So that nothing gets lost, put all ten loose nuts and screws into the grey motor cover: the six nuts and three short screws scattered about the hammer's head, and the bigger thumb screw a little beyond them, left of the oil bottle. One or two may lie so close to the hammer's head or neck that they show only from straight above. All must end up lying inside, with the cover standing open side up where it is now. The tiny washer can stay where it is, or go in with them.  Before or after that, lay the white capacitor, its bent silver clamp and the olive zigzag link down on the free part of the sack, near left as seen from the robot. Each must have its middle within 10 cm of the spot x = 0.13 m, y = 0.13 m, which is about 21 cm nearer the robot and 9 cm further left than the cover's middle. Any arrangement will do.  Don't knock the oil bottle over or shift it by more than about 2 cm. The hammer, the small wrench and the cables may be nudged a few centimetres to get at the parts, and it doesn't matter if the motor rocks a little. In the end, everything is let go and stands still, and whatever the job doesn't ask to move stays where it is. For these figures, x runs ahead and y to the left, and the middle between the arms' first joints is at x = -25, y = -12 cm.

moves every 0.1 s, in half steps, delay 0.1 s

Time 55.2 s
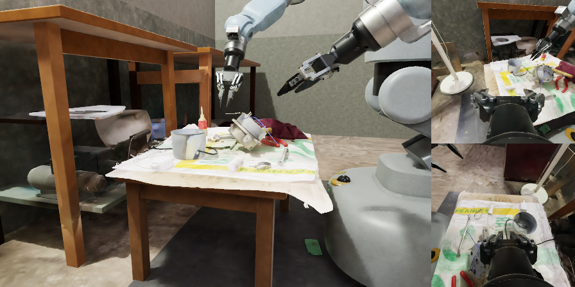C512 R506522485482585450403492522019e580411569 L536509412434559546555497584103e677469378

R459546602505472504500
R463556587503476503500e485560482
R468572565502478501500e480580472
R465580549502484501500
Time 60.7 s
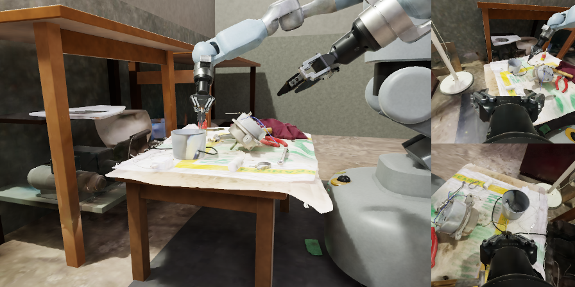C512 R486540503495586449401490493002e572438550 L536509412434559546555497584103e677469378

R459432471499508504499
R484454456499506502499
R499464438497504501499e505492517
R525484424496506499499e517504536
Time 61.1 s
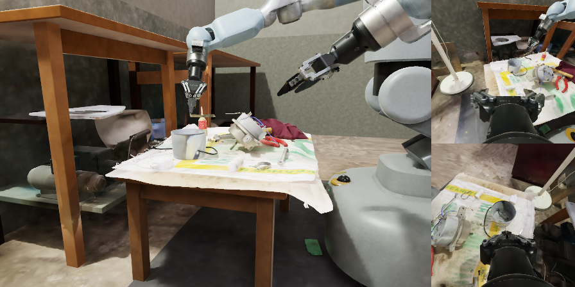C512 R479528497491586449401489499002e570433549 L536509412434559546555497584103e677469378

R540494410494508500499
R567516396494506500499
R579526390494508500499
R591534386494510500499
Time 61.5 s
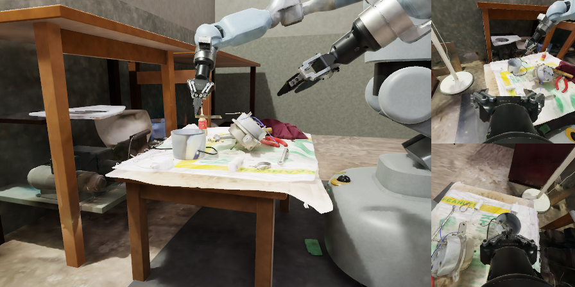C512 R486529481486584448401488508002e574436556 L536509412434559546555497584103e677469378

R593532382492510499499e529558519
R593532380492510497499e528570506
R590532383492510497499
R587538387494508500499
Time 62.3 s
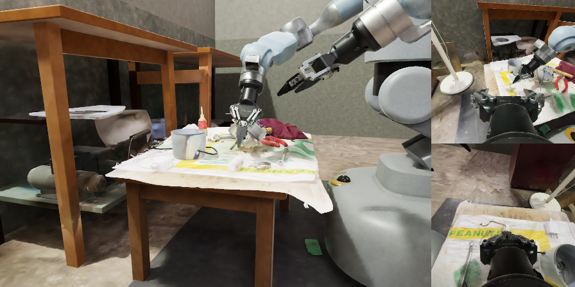C512 R517546439477580445404489525002e582459553 L536509412434559546555497584103e677469378

R532556458
R509542482
R505532491e493500485
R501514498e492492493
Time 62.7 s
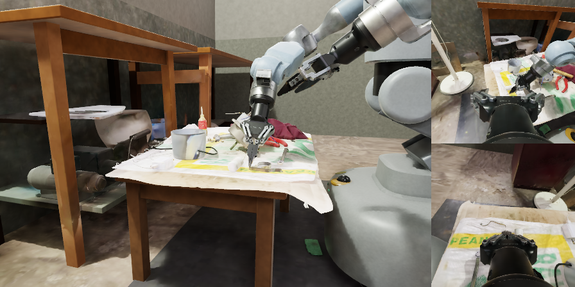C512 R522556431477580444404490526002e584466546 L536509412434559546555497584103e677469378

R497504503
R494498504
R495500502
R495500502
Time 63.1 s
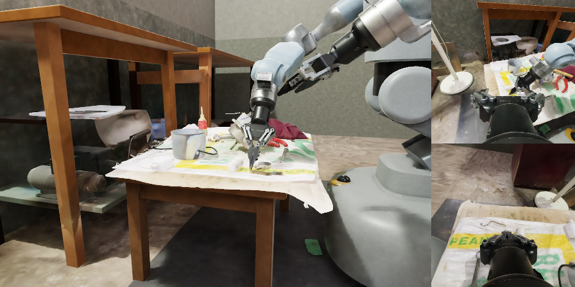C512 R523557430477580445404490525002e583465545 L536509412434559546555497584103e677469378

R497500503
R497498503
R497498503
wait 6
R500500500500500500517
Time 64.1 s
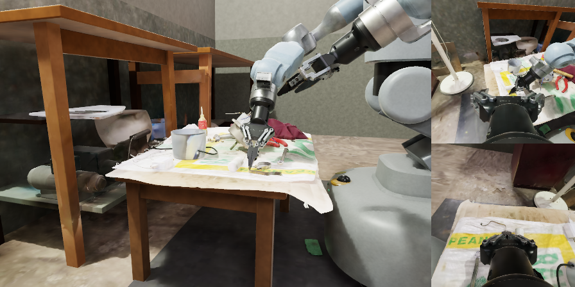C512 R522557431477580445404490526002e583465546 L536509412434559546555497584103e677469378

R502498501500500500517
R497484509500500500513
R493472519
R480440538
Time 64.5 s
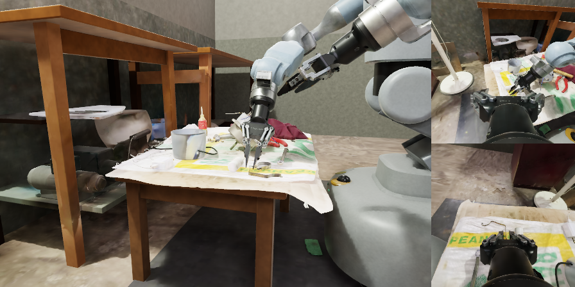C512 R522555432477580445404490526017e583463548 L536509412434559546555497584103e677469378

R475416553501502498500e488438551
R466398566503508497500e486424557
R468398571508508496500
R473412575506510496500
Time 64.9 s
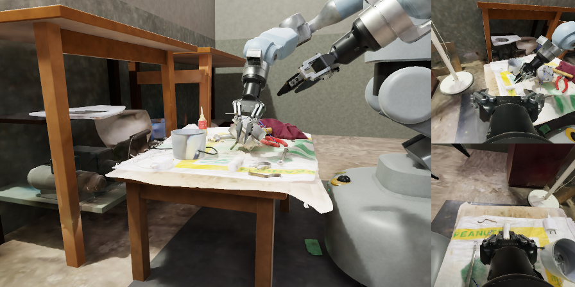C512 R517540444477582448405492529017e581452557 L536509412434559546555497584103e677469378

R472422579506512496500
R479442590509514493500e495402543
R475448595509514493500e491384537
R473464611513516494500
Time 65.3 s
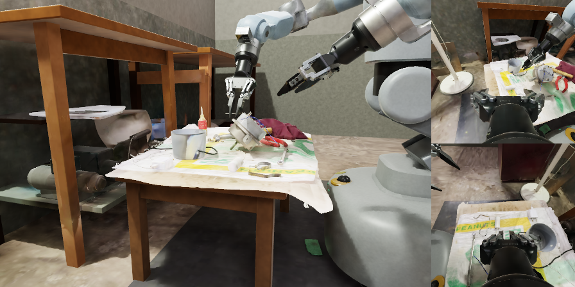C512 R512525461477586454408496538017e581436566 L536509412434559546555497584103e677469378

R473476618513518492500
R480488622512520489500e513418524
R476494634512522489500
R473498641514524490500
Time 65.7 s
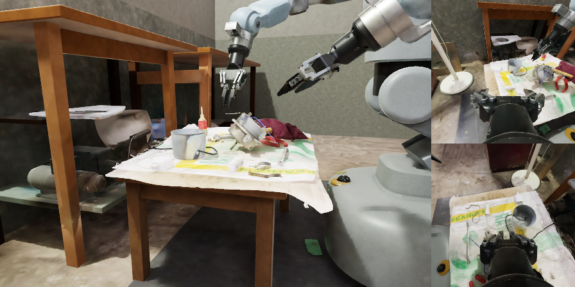C512 R508521485478591464413499550017e583419572 L536509412434559546555497584103e677469378

R476500638515524488500e510432508
R477504630514520490500e506442500
R475506625512518491500
R479522613509518493500
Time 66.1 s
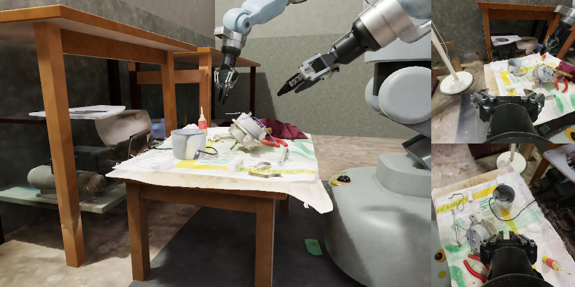C512 R504522511481595476422500562017e585408574 L536509412434559546555497584103e677469378

R475532612511518493500
R480552599509514493500e481502481
R479564588507512492500e474510472
R481572578506512494500
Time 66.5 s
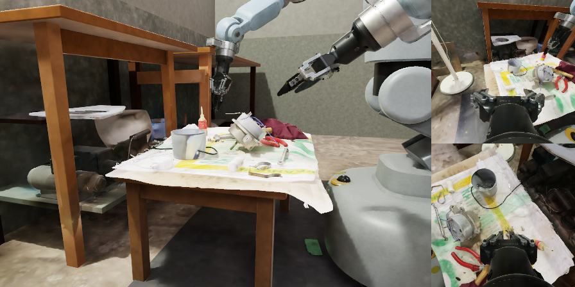C512 R500529531484597483429500570017e584408573 L536509412434559546555497584103e677469378

R478578569506512496500
R487580548504506495500
R487572538e475542468
R491550526e480524474
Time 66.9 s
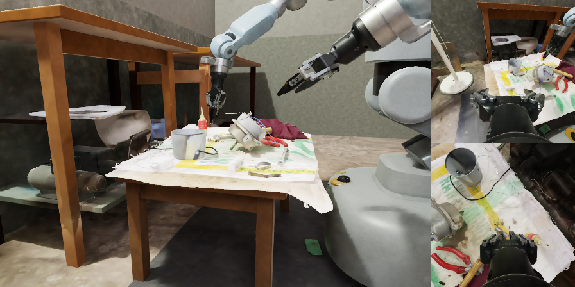C512 R497544542486598486433500574017e580416568 L536509412434559546555497584103e677469378

R495534521
R497516509
R501508503
hold
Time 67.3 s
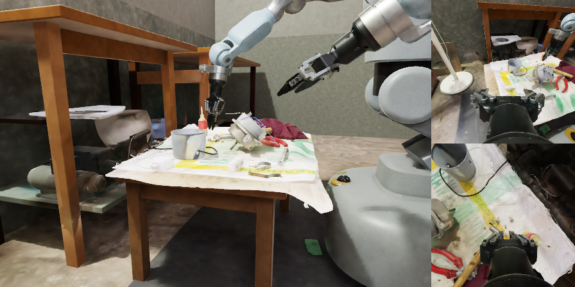C512 R495549546486598487433500574017e577420565 L536509412434559546555497584103e677469378

hold
R496516499
R492530499
R494538498
R496538499
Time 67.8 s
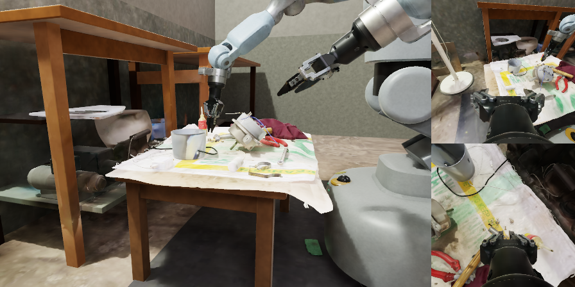C512 R494553545486598487433500574017e576423563 L536509412434559546555497584103e677469378

R498528499
R499522497
R498514499
R501512498
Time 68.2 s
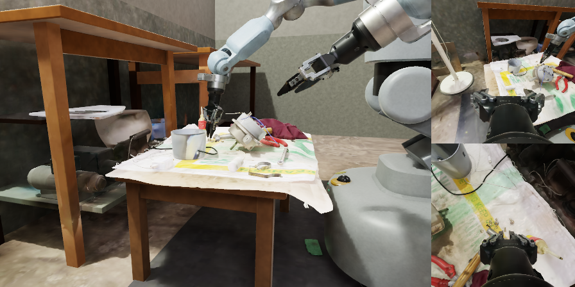C512 R494558545486598487433500574017e575427561 L536509412434559546555497584103e677469378

R500506500
hold
hold
hold
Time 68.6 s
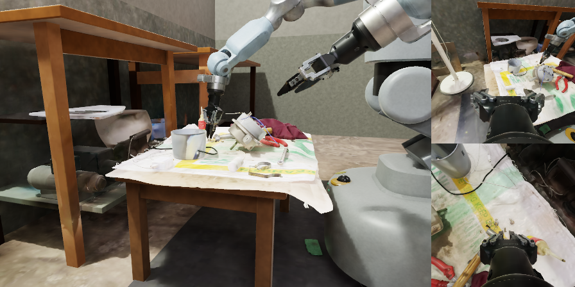C512 R494558545486598487433500574017e575428560 L536509412434559546555497584103e677469378

hold
R503502499500500500483
R502502501500500500483
R500500500500500500491
R500500500500500500495
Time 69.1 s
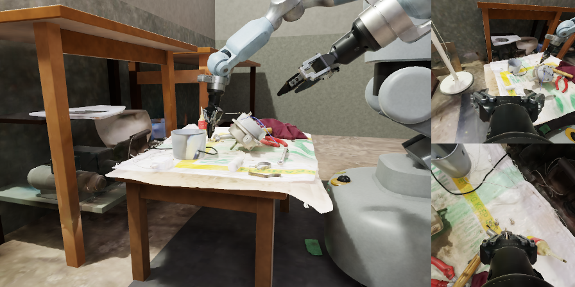C512 R494559545486598487433500574006e575428560 L536509412434559546555497584103e677469378

R500500500500500500495
R502500501500500500495
R502484501
R504468499
R497438471499504504495
R494420440495506509495
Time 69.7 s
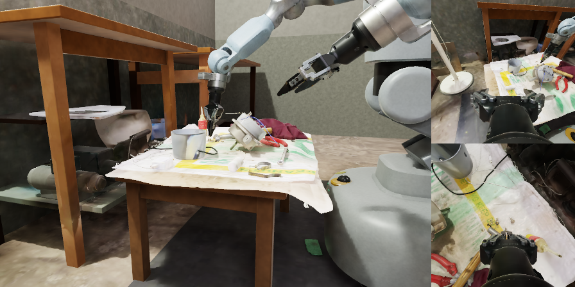C512 R494555545486598488434500575006e576424562 L536509412434559546555497584103e677469378

R489416399489506513495
R491420382488508515495
R493434366486510516495
R489442363484512520495e503480503
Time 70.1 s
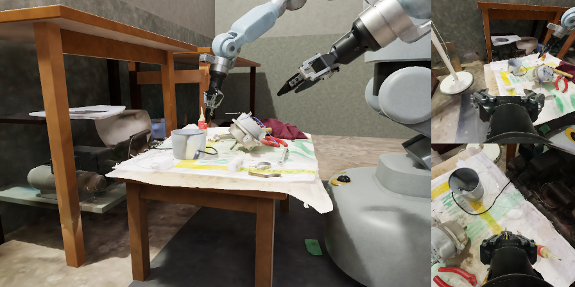C512 R491539527475595484440498580006e579416567 L536509412434559546555497584103e677469378

R492460361484512520495e493494491
R491470359487512519495
R493486364486512516495
R495500371487508512495
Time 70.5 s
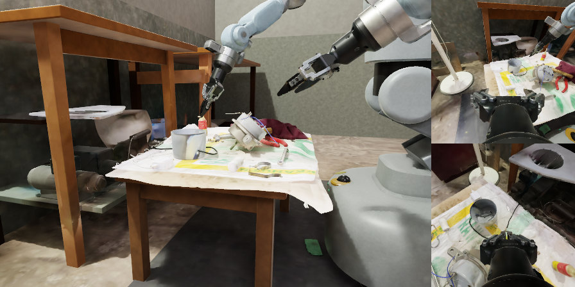C512 R487531500459588478449498586006e577416565 L536509412434559546555497584103e677469378

R485520393490508509495
R475530404492506510495
R463552430495506507495
R456566446e482580436
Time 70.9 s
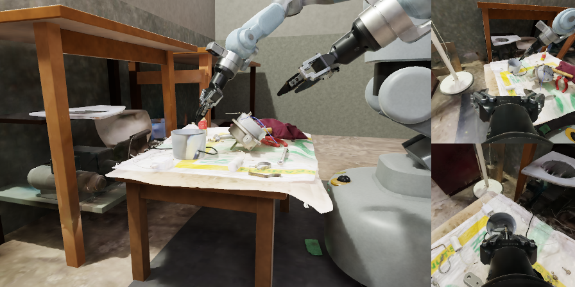C512 R483536478451583475453500589006e572426556 L536509412434559546555497584103e677469378

R454566469e490578444
R457564483
R468544495
R479528499
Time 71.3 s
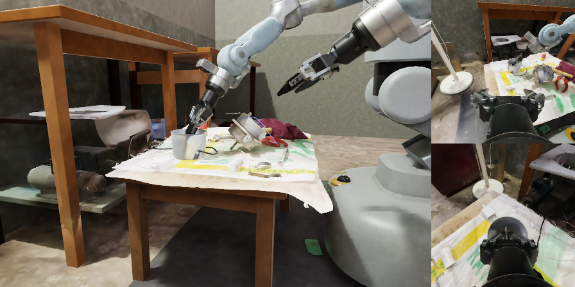C512 R476548471450583474454500589006e570439544 L536509412434559546555497584103e677469378

R488512504
R495506502e504514499
Re505510504
hold
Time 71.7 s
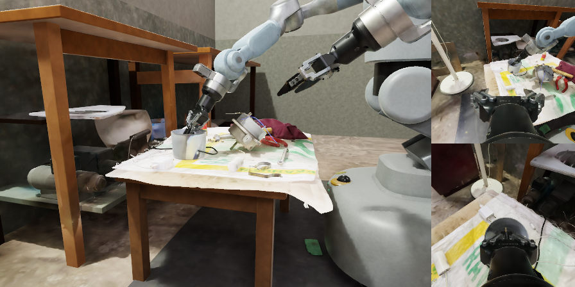C512 R474551471450583475454499589006e569442541 L536509412434559546555497584103e677469378

hold
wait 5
R502498501500500500517
R502496501500500500517
R509484503500500500514
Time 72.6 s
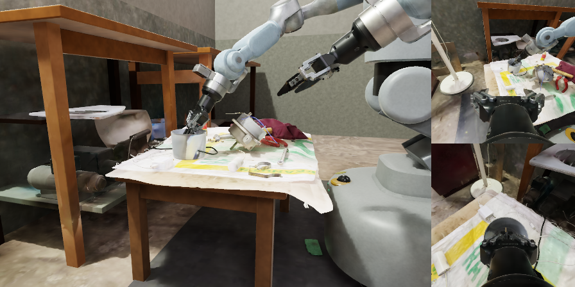C512 R474551471450583475455500589013e570442543 L536509412434559546555497584103e677469378

R516470503500500500505
R531442513
R546422519e524464576
R556422535498500499500e533462586
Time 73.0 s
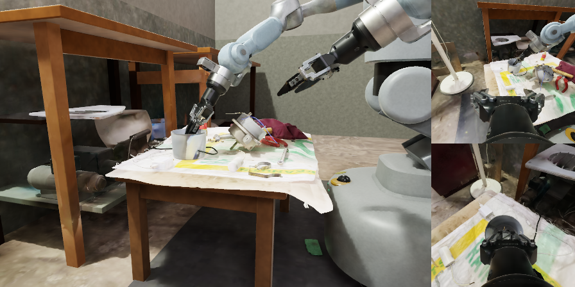C512 R478544475450583476456499590022e572438550 L536509412434559546555497584103e677469378

R562432541499502497500
R560454559502508494500
R554468568501512492500
R554494587502518488500
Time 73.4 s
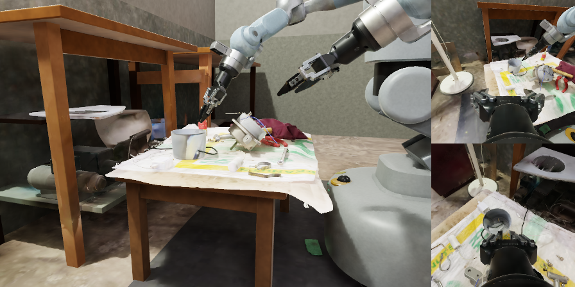C512 R489533488452585480461500592022e579431566 L536509412434559546555497584103e677469378

R552508604503522484500
R554528606503524484500
R549538607505526485500
R551554597505524485500e527498526
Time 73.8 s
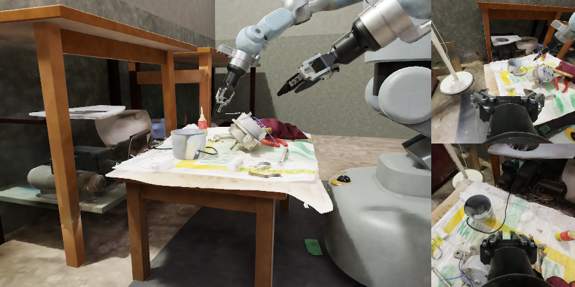C512 R499536510458590490478501598022e588429576 L536509412434559546555497584103e677469378

R548560587505520487500e520500520
R535552576503514491500
R526544564502510494500
R518532538
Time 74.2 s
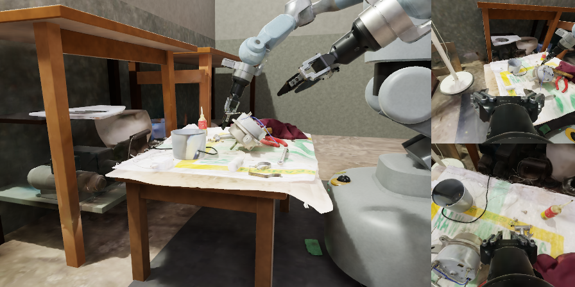C512 R508546526465594497491500600022e592430580 L536509412434559546555497584103e677469378

R512522526
R506508508e494486498
R503504503e492484497
R496496499
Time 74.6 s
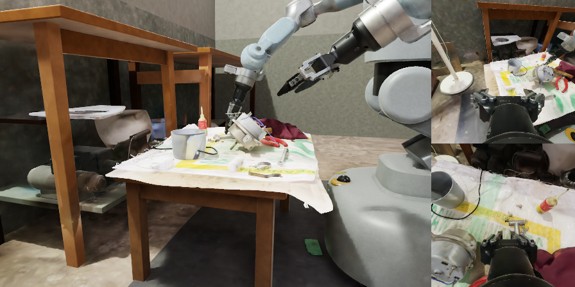C512 R510550531466594498493500600022e594430581 L536509412434559546555497584103e677469378

R497496497
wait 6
R497512497
R495526496
R494534500
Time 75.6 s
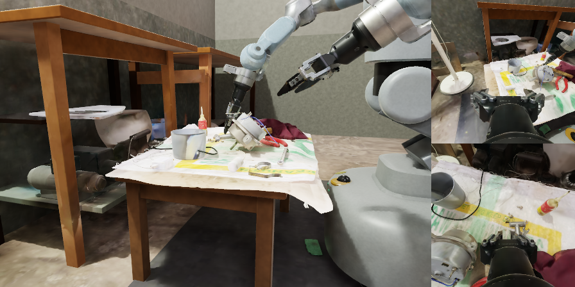C512 R509551530465594497492500600022e593429581 L536509412434559546555497584103e677469378

R492536504
R492528504e483502483
R496522505e484496486
R495512507
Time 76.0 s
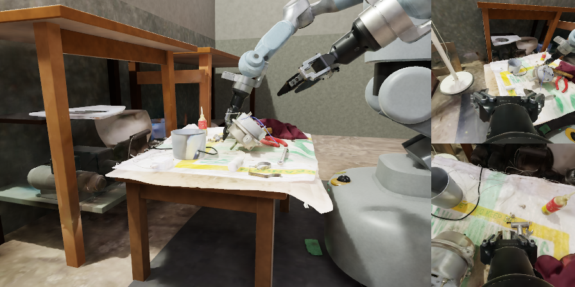C512 R508557530466594497492500600022e590432578 L536509412434559546555497584103e677469378

R494506506
R497504503
R499504502
R502504501
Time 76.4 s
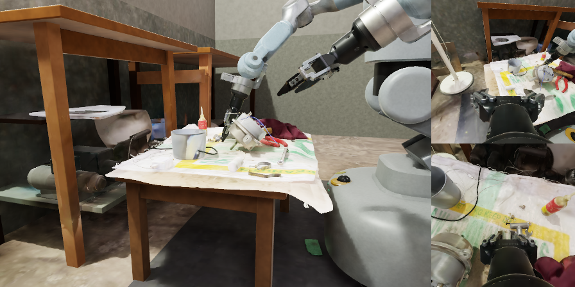C512 R507558530466594497492500600022e589431577 L536509412434559546555497584103e677469378

R502504501
R502504501
R502504501
R502504501
R502504501
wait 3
R500500500500500500478
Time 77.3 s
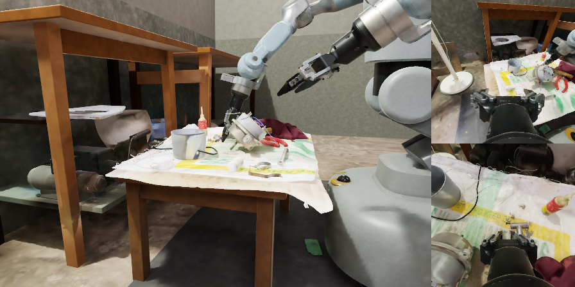C512 R507558530466594497492500600022e589432577 L536509412434559546555497584103e677469378

R500500500500500500478
R500500500500500500487
R500500500500500500493
R500500500500500500493
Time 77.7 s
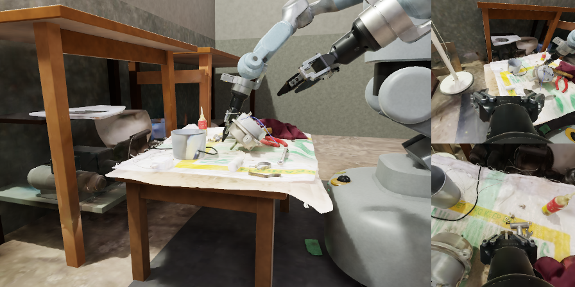C512 R507558530466594497492500600008e589431577 L536509412434559546555497584103e677469378

R500500500500500500493
R504484499
R510466497
R497434467497494503493
R483412439494486504493
R464406409489478507493
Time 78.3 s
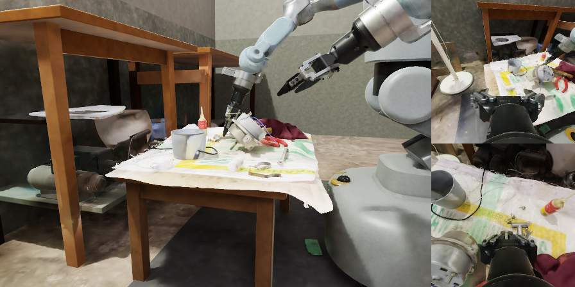C512 R508550527466594496490501599009e589428578 L536509412434559546555497584103e677469378

R454412397486472510493
R447430386485468512493
R443444384485468512493
R443464384486470510493
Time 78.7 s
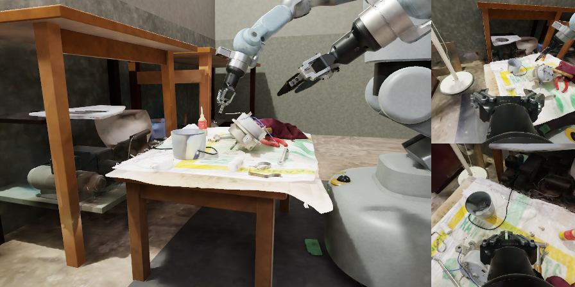C512 R499535505462590479469509595009e585422574 L536509412434559546555497584103e677469378

R441478392487472508493e451500440
R443504403489476507493e452516432
R444524419493482508493
R448554431494490504493
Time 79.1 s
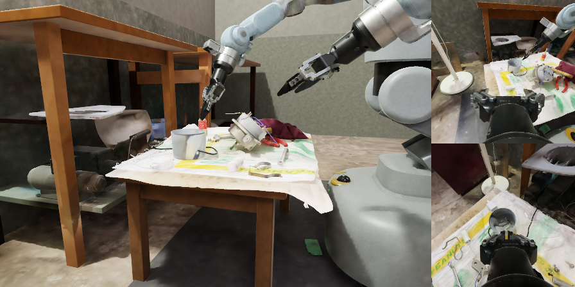C512 R488532482463585463450515585009e576424562 L536509412434559546555497584103e677469378

R450570438
R457574459
R463568472
R474550489
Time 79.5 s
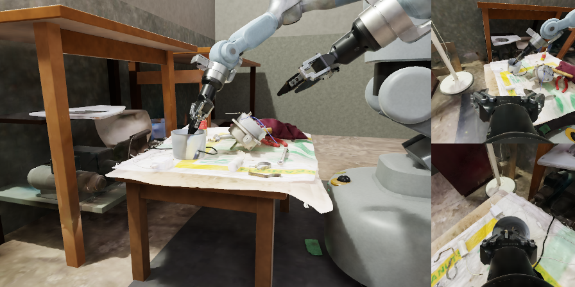C512 R479545469463584460446516583009e569435546 L536509412434559546555497584103e677469378

R482532496
R489512502e503520491
R496504501e504514499
hold
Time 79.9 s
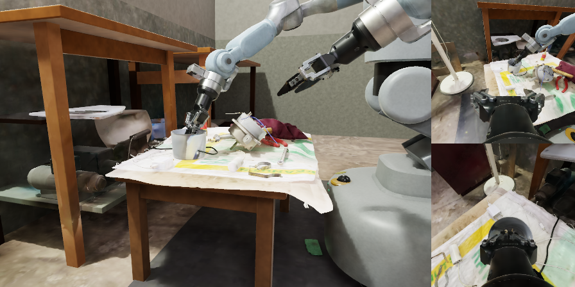C512 R476551467463584460447516583009e569440540 L536509412434559546555497584103e677469378

R499498504
hold
hold
hold
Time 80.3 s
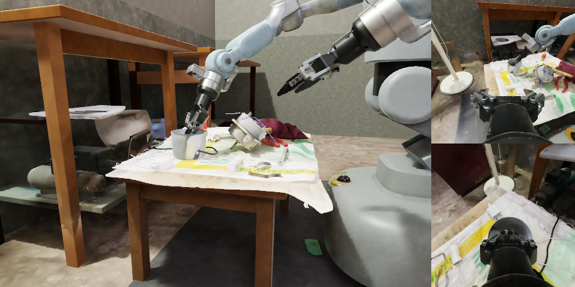C512 R476551467463584460447516583009e569441541 L536509412434559546555497584103e677469378

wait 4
R499498502500498500514
R499496502500498500509
R506486508500500500506
R510476514
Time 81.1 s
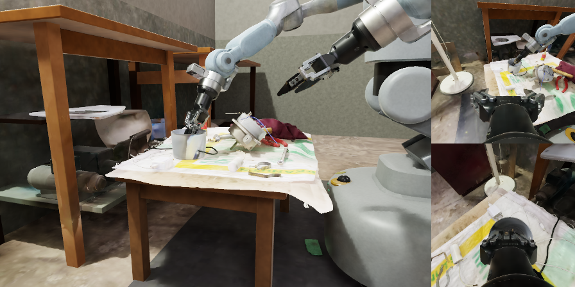C512 R477550468463584460447516583017e569440542 L536509412434559546555497584103e677469378

R523448525
R534426535
R536424553502496501500
R537434556503494499500
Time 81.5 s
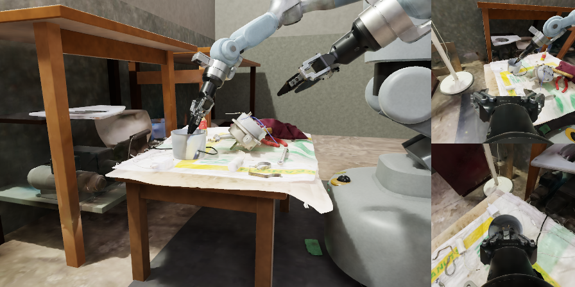C512 R481540476463584461447516583017e572432553 L536509412434559546555497584103e677469378

R533458573508494494500
R529474587513492494500
R523498604517490493500
R520514617520488492500
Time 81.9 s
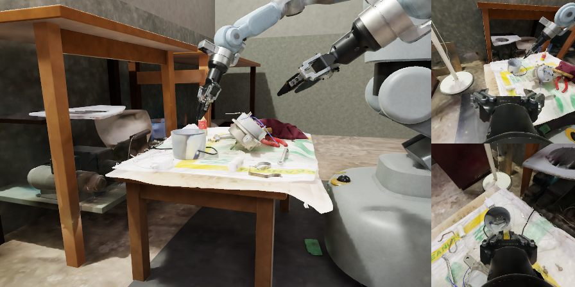C512 R487532492468588465443512582017e576422564 L536509412434559546555497584103e677469378

R517534625520488490500
R514542628522488491500
R513554617520492490500e491488488
R511558606517492493500e489498483
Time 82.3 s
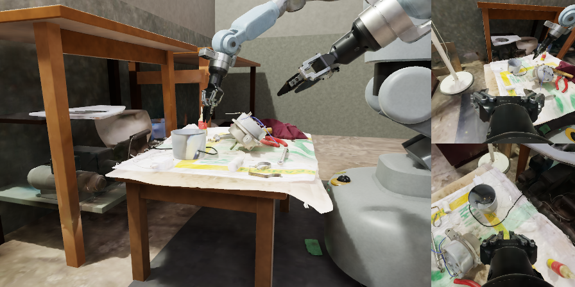C512 R491539516477594475436504577017e578418566 L536509412434559546555497584103e677469378

R506550585514494496500
R507544570510498497500
R507532541
R505522527
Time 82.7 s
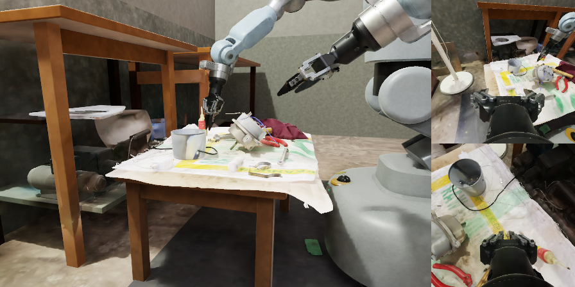C512 R493548531480596483433500574017e577419564 L536509412434559546555497584103e677469378

R502510513
R504506508
R504504501e494496494
R502504501e494496492
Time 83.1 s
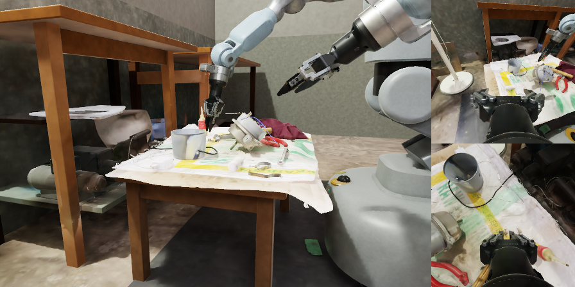C512 R493549534480596483433500575017e577420564 L536509412434559546555497584103e677469378

hold
hold
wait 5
R499512497
R497522497
